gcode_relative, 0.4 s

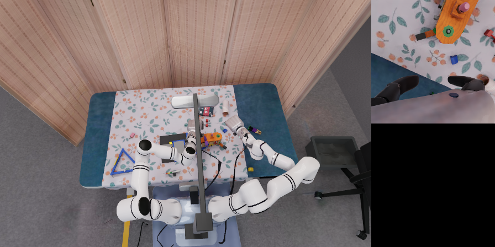R 439 -259 184, 1 0 -100, 90 44 1, 44, tips -9 93 126, -21 128 150, -26 82 95, -39 82 75, -56 86 66. L 444 -85 176, -6 -64 -76, 100 -10 1, 28, tips 15 94 115, 38 125 140, 39 81 90, 54 82 79, 65 87 60. Camera -110 31 1359, 46 -1 -89, -7 -100 -2

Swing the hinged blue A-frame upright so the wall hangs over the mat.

T1 G91 G1 X0.0 Y0.0 Z0.0 A0.0 B0.0 C0.0 S50.3
T2 G91 G1 X-2.0 Y-33.0 Z-10.2 A0.0 B0.0 C0.0 S33.8
